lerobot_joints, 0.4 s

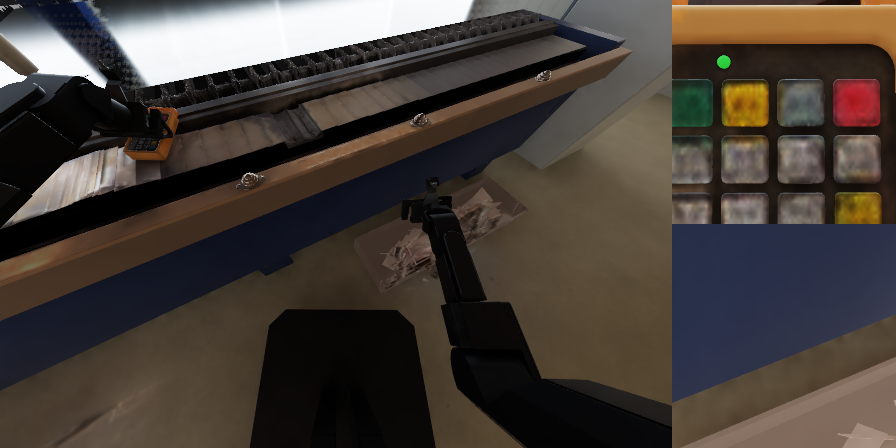R joints -5 8 1 -86 -1 1 34, 604 -258 -220, 84 -6 -53, 2 -99 14, 99. L joints 52 -59 -47 72 63 10 -58, 674 513 -16, 57 13 -81, 8 -99 -11, 80. Torso joints 140. Base. Camera 218 24 295, 50 0 -87, 0 -100 0
{"right_j1.pos": -5.0, "right_j2.pos": 8.3, "right_j3.pos": 1.0, "right_j4.pos": -86.4, "right_j5.pos": -0.5, "right_j6.pos": 1.0, "right_j7.pos": 33.8, "right_grip.pos": 99, "left_j1.pos": 52.2, "left_j2.pos": -58.8, "left_j3.pos": -46.9, "left_j4.pos": 71.8, "left_j5.pos": 62.8, "left_j6.pos": 9.8, "left_j7.pos": -58.2, "left_grip.pos": 80, "t1.pos": 140.0, "forward.pos": 0.0, "left.pos": 0.0, "turn_left.pos": 0.0}

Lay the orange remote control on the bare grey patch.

{"right_j1.pos": -5.0, "right_j2.pos": 8.3, "right_j3.pos": 1.0, "right_j4.pos": -86.4, "right_j5.pos": -0.5, "right_j6.pos": 1.0, "right_j7.pos": 33.8, "right_grip.pos": 99, "left_j1.pos": 52.5, "left_j2.pos": -58.8, "left_j3.pos": -46.9, "left_j4.pos": 71.7, "left_j5.pos": 62.8, "left_j6.pos": 9.8, "left_j7.pos": -58.3, "left_grip.pos": 40, "t1.pos": 140.0, "forward.pos": 0.0, "left.pos": 0.1, "turn_left.pos": 0.0}
